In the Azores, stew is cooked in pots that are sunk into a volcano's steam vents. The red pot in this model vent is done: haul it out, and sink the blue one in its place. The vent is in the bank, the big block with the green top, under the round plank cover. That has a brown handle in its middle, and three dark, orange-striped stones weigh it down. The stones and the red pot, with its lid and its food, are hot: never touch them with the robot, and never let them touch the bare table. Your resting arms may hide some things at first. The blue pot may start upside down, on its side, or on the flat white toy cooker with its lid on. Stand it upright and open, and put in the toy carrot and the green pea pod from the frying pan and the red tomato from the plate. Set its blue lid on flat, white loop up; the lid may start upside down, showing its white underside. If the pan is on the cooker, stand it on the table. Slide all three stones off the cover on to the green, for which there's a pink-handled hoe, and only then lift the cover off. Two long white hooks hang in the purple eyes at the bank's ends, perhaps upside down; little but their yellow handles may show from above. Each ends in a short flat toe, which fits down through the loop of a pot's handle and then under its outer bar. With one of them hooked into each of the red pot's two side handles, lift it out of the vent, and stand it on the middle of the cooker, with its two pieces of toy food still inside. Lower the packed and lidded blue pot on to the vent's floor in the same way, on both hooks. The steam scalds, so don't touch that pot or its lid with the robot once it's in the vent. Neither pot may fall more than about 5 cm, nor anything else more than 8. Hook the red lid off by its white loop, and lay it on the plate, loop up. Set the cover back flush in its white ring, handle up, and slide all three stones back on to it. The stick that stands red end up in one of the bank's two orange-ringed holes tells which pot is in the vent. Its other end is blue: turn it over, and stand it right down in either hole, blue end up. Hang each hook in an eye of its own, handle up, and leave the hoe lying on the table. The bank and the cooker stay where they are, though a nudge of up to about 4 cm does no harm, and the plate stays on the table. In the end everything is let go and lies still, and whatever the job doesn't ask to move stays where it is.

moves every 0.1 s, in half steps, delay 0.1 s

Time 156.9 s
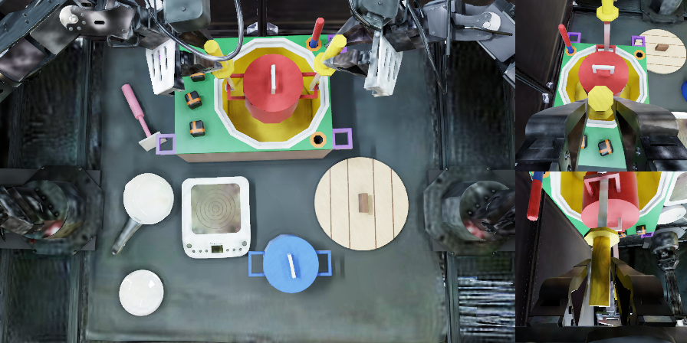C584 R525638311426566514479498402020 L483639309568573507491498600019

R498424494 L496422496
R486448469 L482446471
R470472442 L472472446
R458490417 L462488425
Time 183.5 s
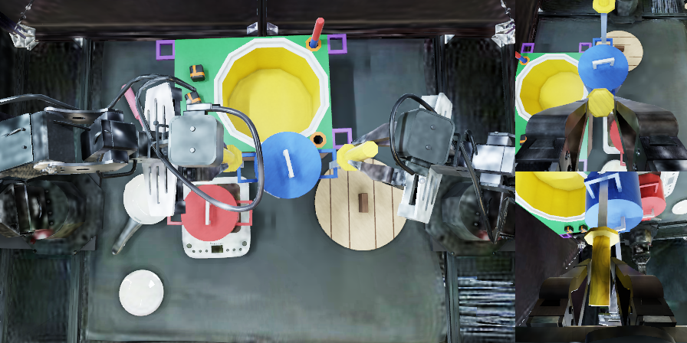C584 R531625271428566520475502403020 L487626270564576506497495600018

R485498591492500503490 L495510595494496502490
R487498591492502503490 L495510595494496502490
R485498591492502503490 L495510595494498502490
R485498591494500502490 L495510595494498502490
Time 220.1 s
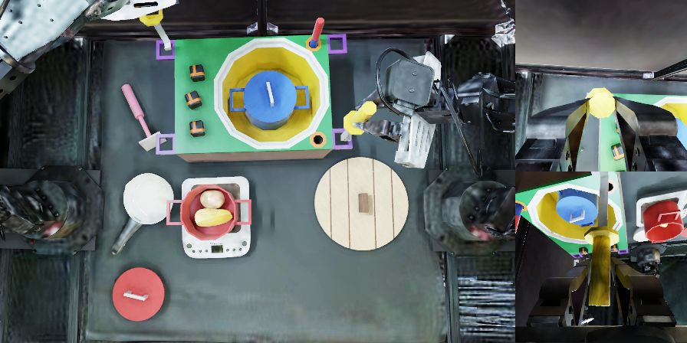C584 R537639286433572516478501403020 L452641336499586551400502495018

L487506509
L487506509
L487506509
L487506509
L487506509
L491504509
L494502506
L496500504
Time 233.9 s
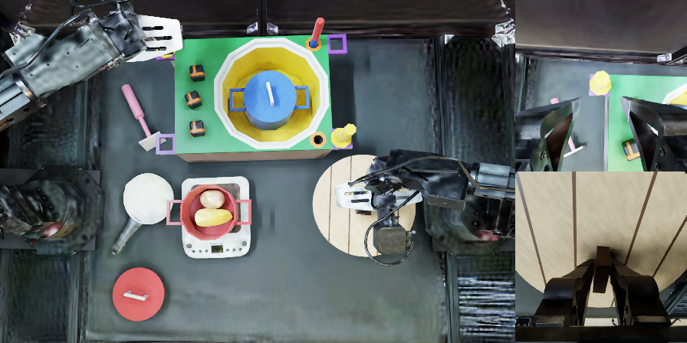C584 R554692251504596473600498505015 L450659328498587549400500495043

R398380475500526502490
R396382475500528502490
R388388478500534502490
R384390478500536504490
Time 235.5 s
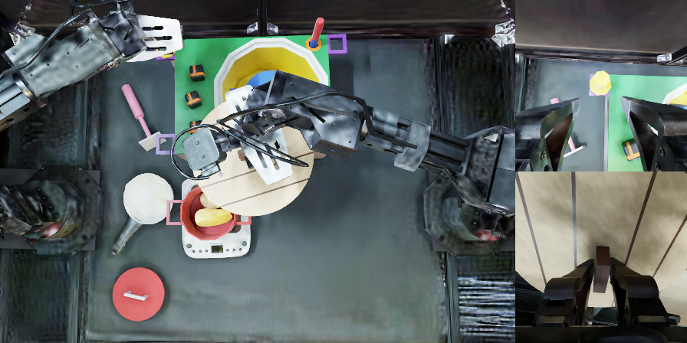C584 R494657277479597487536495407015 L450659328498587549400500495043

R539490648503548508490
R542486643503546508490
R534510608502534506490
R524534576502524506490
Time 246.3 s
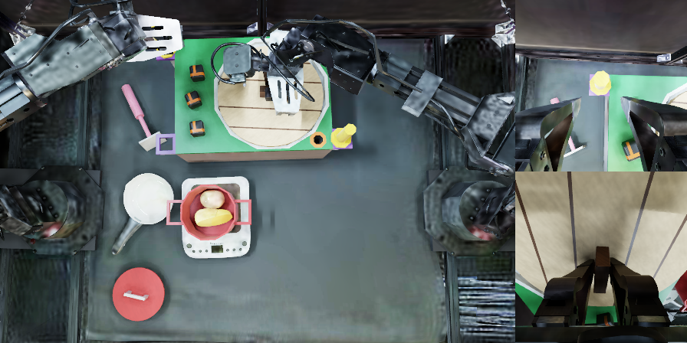C584 R503679308471595495503495400014 L450658328498587549400500496043

R499458508500502504490
R498454502498502506490
R494460502499504508490
R494464506501504508490
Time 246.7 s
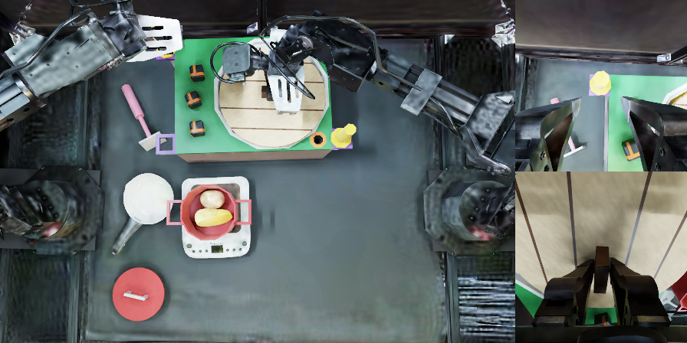C584 R503677308473596492503493400014 L450658328498587549400500496043

R493466513505504510490
R493466513505504508490
R493466513505504508490
R495468512505504508490
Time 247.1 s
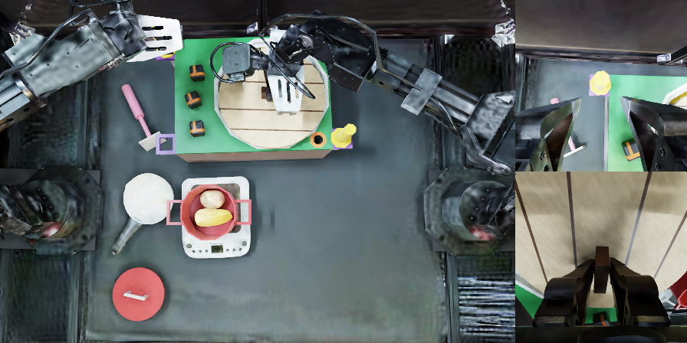C584 R503677307473596492503492400014 L450658328498587549400500496043

R495470512505504508490
R495470512505504508490
R495470512505504508490
R495470512505504508490
R495470512505504508490
R495472512505502508490
R496476506504502506490
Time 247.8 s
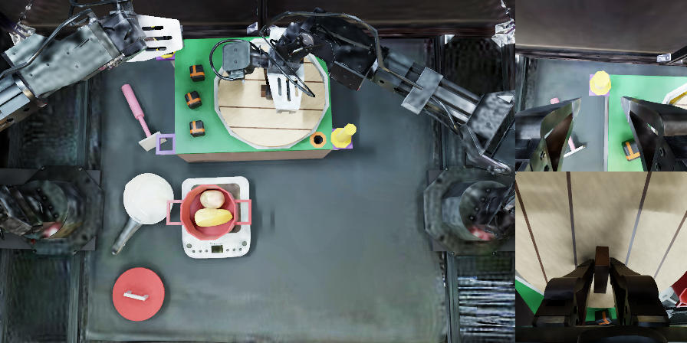C584 R503676308472596492502493400014 L450658328498587549400500496043

R496476504504500506490
R496478502502500506490
R498478502
R498476502502500506490
R498478504
R498478504
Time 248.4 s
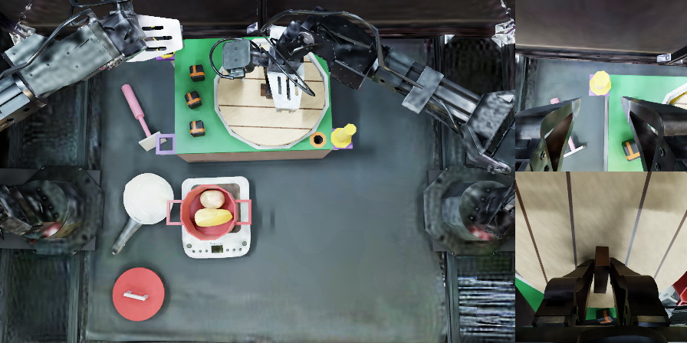C584 R503676308472596492502492400014 L450658328498587549400500496043

R498478504
R498478502
R498478502
R498480502
R498484502
R498484502
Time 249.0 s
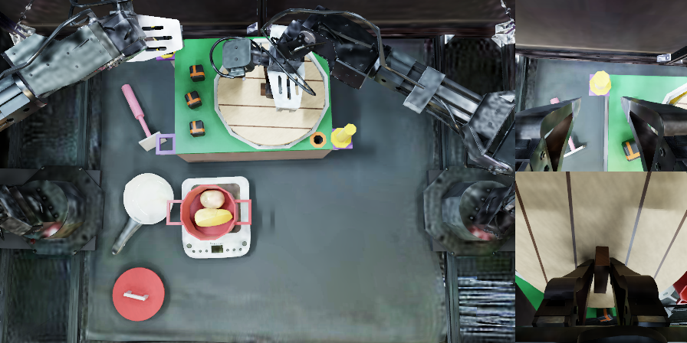C584 R503675308471595493502493400014 L450658328498587549400500496043

R498486504
R498488504
R500490502
R500490502
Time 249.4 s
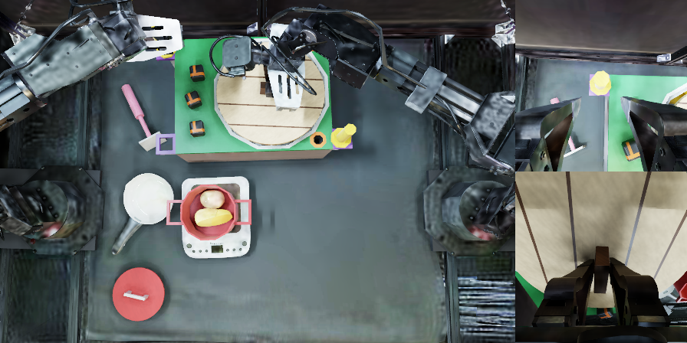C584 R503674309470595493502493400014 L450658328498587549400500496043

R500492502
R502506502502500498490
R502520502502500496490
R502530502
R502536500
R502536498
R502532498
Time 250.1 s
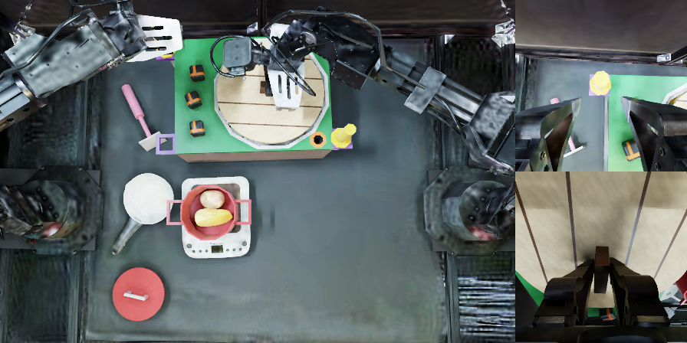C584 R503675309470595495501495400014 L450658328498587549400500496043

R504524502
R504522506
R507520512
R505518518
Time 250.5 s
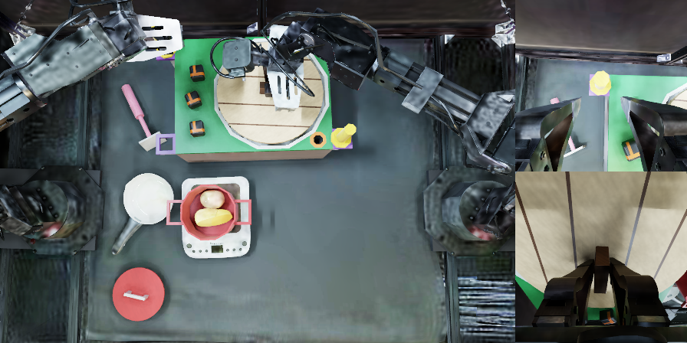C584 R503677310470595495502495400014 L450658328498587549400500496043

R505512520
R503510518
R505510520
R506510522
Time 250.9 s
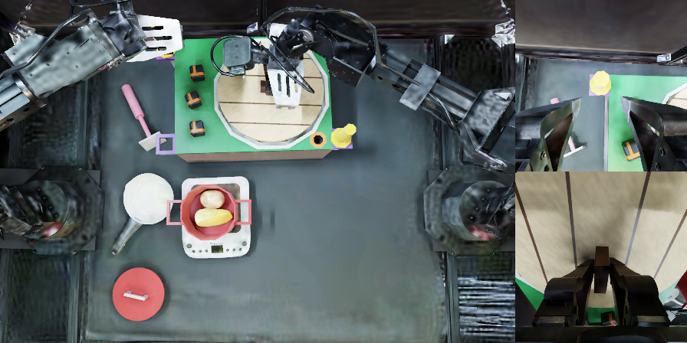C584 R503678311471596493502494400014 L450658328498587549400500496043

R506508522
R506510522
R506508522506502498490
R506508522506502498490
R505510518508502499490
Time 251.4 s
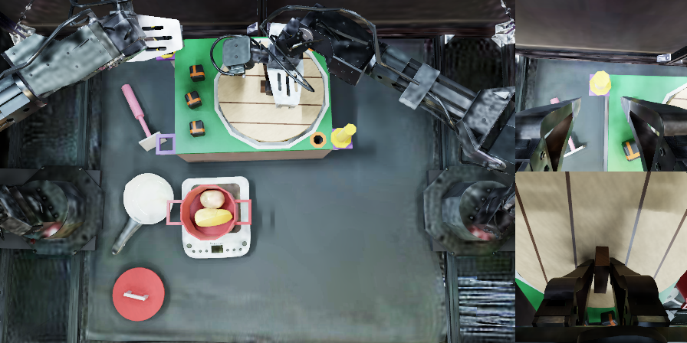C584 R503677311472596493503493400014 L450658328498587549400500496043

R505512516508502499490
R505514512508502499490
R502516506506502500490
R502516504
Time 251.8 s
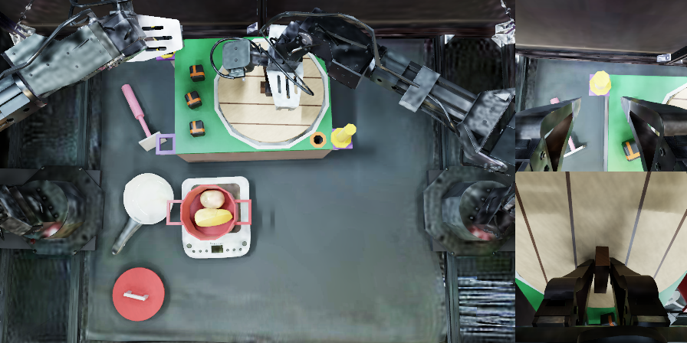C584 R503678311472596495503496400014 L450658328498587549400500496043

R502514502
R502512502
R502510502
R502508504
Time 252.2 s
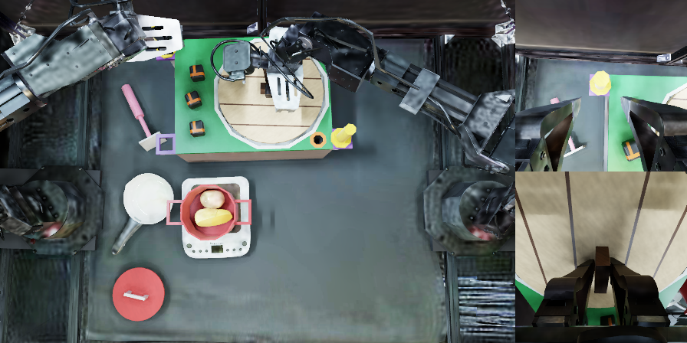C584 R503679310471596496503497400014 L450658328498587549400500496043

R502508504
R502508504
R502508504
R502508504
R502508504
R502508504500502498521
R502508504500502498521
R502506504502502500517
R502506504
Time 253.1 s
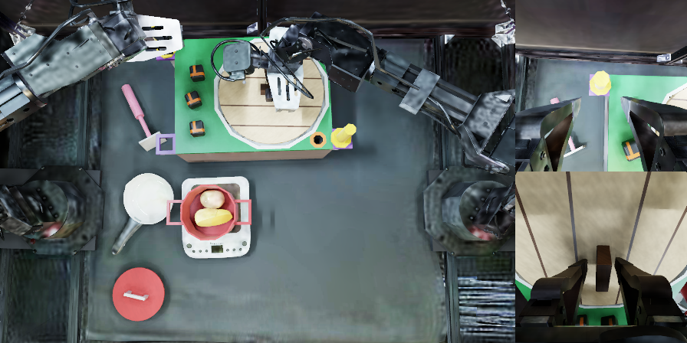C584 R503679311472596497503497400032 L450658328498587549400500496043

R504508502
R504508500
R504508498
R514480499
R522454500
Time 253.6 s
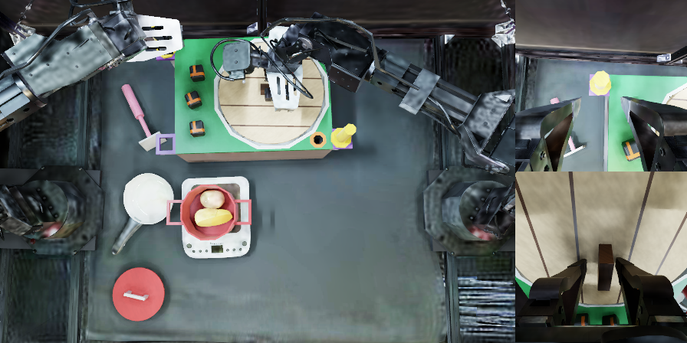C584 R502679311471596498502498400033 L450658328498587549400500496043

R526428502
R525416506
R545446509516492501500
R563478507530482500500
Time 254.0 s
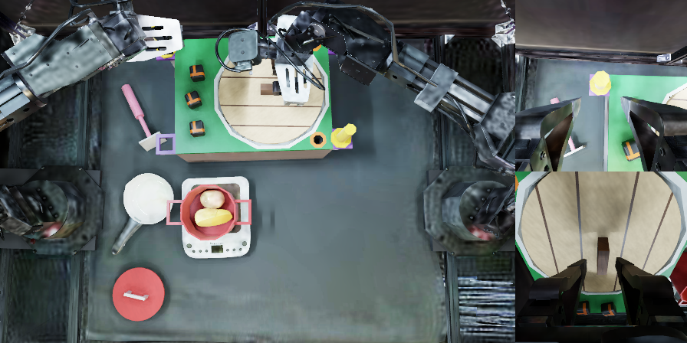C584 R507669311472596498503499400033 L450658328498587549400500496043

R577500512544470501500
R579506516552466502500
R578494520562460503500
R576486525568456503500
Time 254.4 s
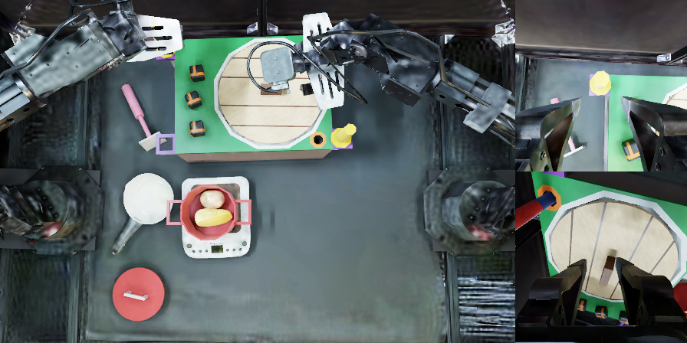C584 R519666314468593518521526406033 L450658328498587549400500496043

R570476527572452501500
R562470528574452501500
R554466528576452498500
R548464525576452497500
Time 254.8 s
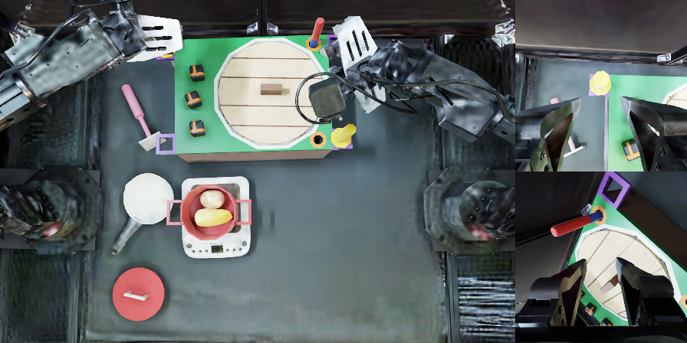C584 R530658318455576546544564437033 L450658328498587549400500496043

R544464525578454492500
R540464523578458490500
R536470523577460484500
R534472524579460480500
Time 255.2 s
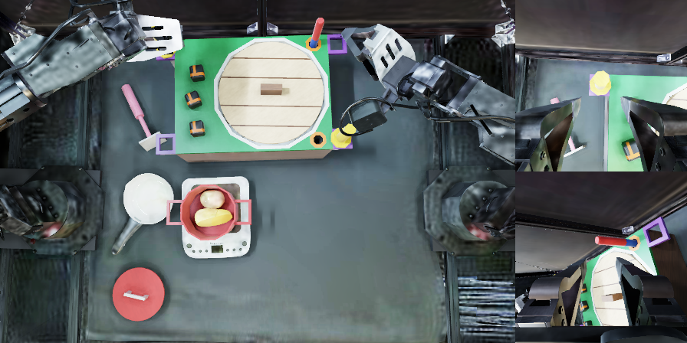C584 R537649322443553562556581482033 L450658328498587549400500496043

R532486526578462474500
R530498528576464470500
R522520528572464467500
R512536529569462463500
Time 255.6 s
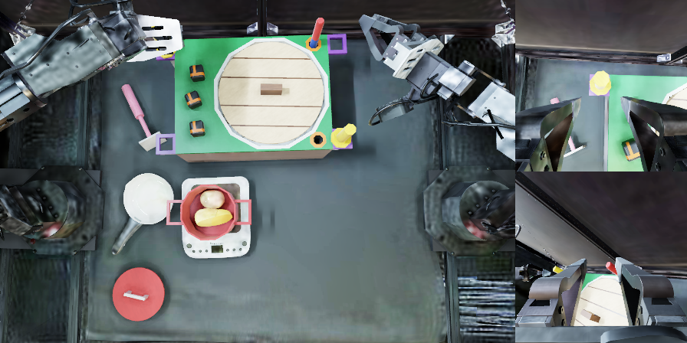C584 R543642326432527569564568536033 L450658328498587549400500496043

R500576528561454459500
R490610525553448456500
R481630515539444463500
R476640506530442472500
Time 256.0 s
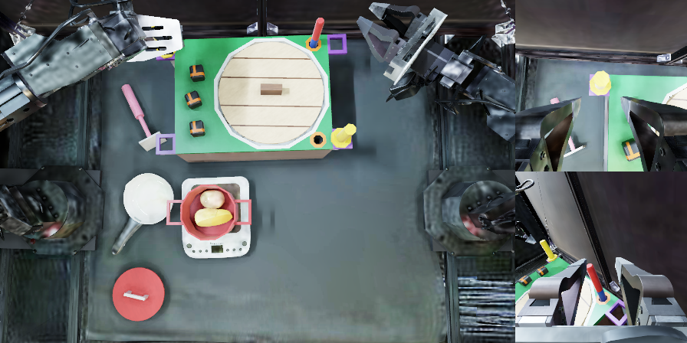C584 R544650332419516556559523578033 L450658328498587549400500496043

R474628496527440484500
R475612492527440492500
R468576496516460499500
R460550503502482500500
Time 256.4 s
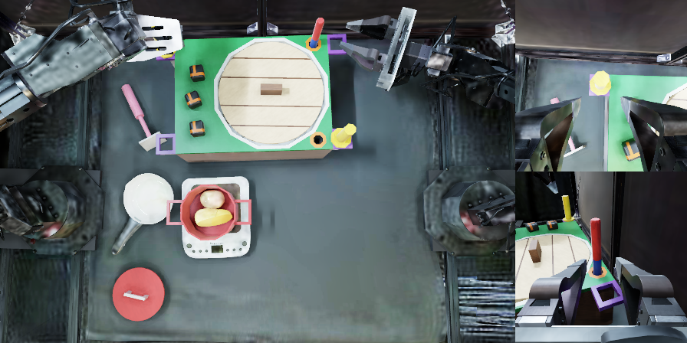C584 R540669333406516530531500595033 L450658328498587549400500496043

R452532505496494498500
R446528504496496498500
R462526501
R480524497
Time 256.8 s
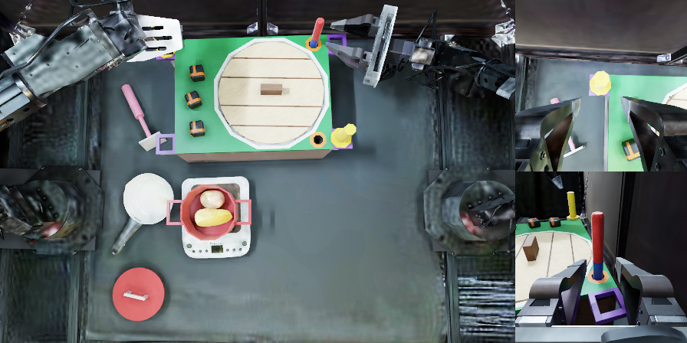C584 R533672335405515526526499596033 L450658328498587549400500496043

R494522496
R496520494
R496520494
R496520494
R496520494
R496520494
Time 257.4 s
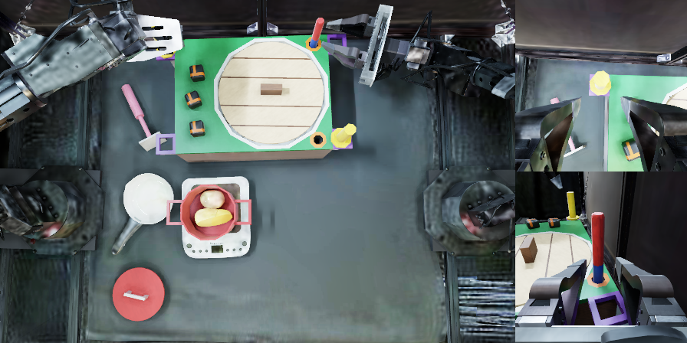C584 R532672335405515526526499596033 L450658328498587549400500496043

R496514494
R498510494
R500506496
R500504498
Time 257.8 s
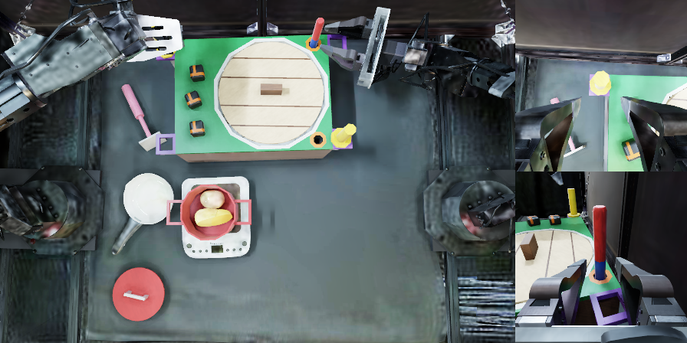C584 R531674335405516525526500597033 L450658328498587549400500496043

R500504498
R500504498
R500504498
R500504498
R500504498
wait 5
R486504503
R472506506
R459506511
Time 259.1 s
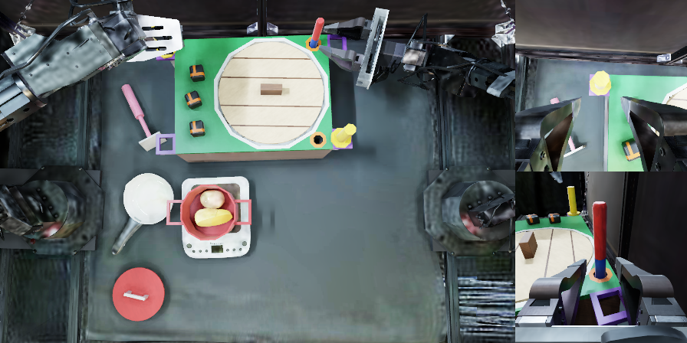C584 R531675335405516525526501597033 L450658328498587549400500496043

R455504513
R471498510
R486498507
R496494506
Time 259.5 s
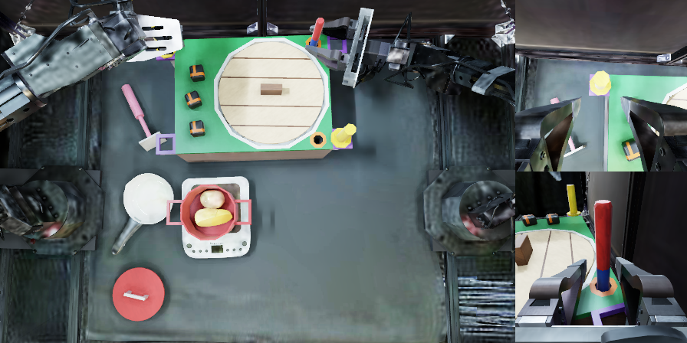C584 R524676336405517525525501597033 L450658328498587549400500496043

R500494506
R500494506502500500468
R500494506502500500468
R500494504502500500480
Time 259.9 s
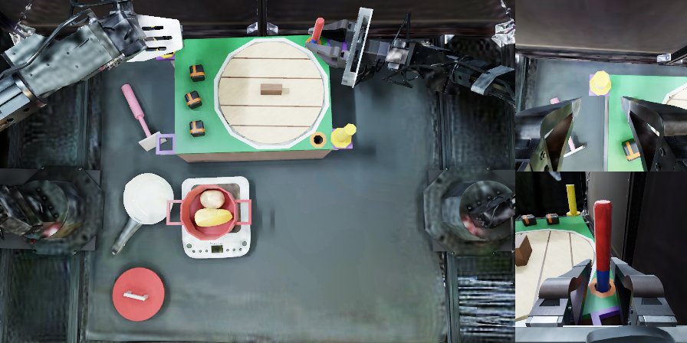C584 R524676336405517525525501597021 L450658328498587549400500496043

R500494504500500500488
R500494504500500500488
R500496504500502500489
R500496504
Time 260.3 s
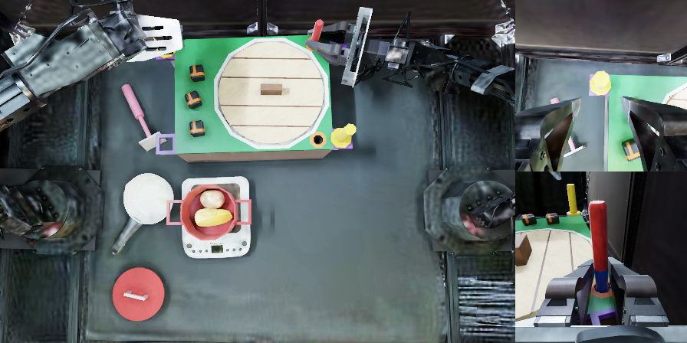C584 R524676336405517525525500597013 L450658328498587549400500496043

R500496502
R500496504
R500494502
R500494502
R500494502
R500496502
R500494502
R500494502
R500496502
R500494502
R500496502
R500496502
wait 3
R500496500
R500496500
R500496500
hold
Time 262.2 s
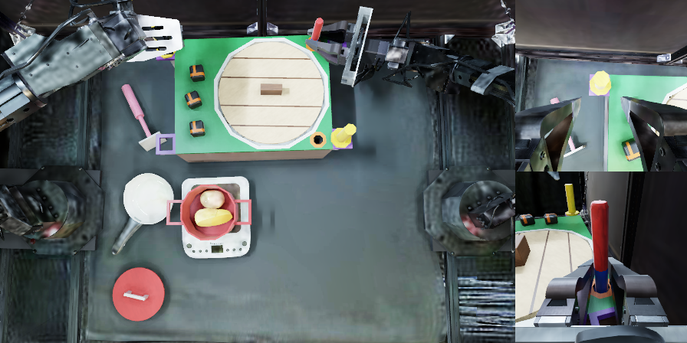C584 R524676337405517525526501597012 L450658328498587549400500496043

hold
hold
R502496502
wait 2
R500472500
R500448500
R500430502
R500426502
R500426502
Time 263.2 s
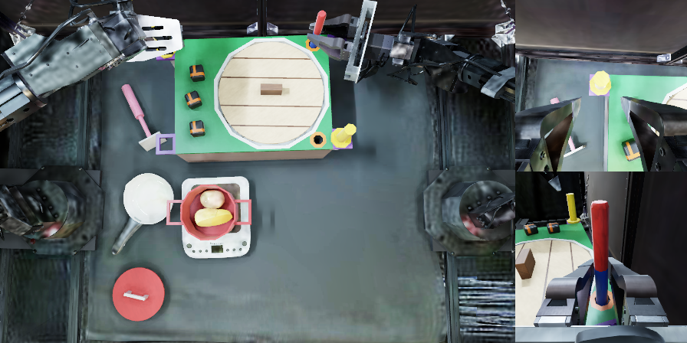C584 R524669336405518525526502597012 L450658328498587549400500496043

R498426502
R498450504
R500474504
R500490502473504512490
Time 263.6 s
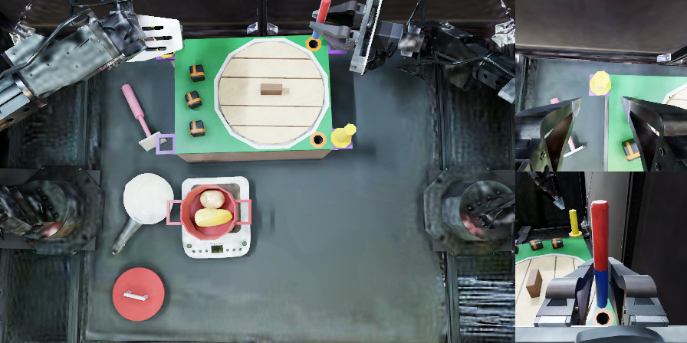C584 R524659336405517525526501597012 L450658328498587549400500496043

R498488504442508524490
R498488502422510532490
R498492502418510532490
R498496504416508532490
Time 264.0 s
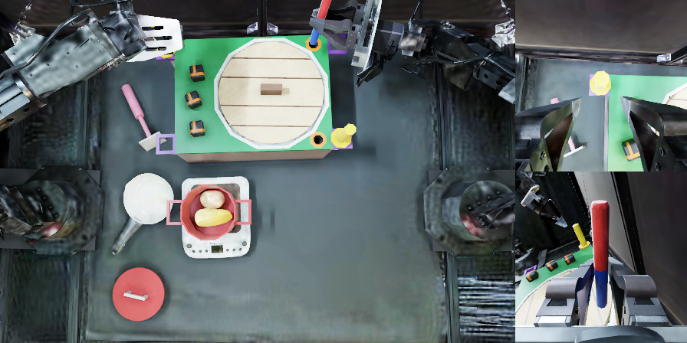C584 R523657336404514524527531591012 L450658328498587549400500496043

R500498504414508532490
R500502504414508530490
R500504504414506530490
R500506504412504530490
